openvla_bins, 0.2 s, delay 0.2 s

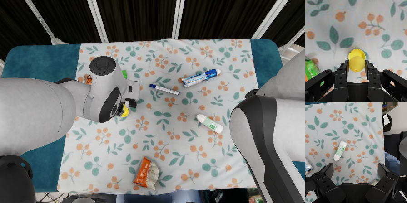R 269 67 585, 2 39 92, -10 92 -39, 85. L -128 21 843, 1 36 93, -9 93 -36, 31. Camera 879, 0 -37 -93

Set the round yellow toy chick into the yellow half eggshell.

128 128 128 128 128 128 255 128 128 128 128 128 128 0
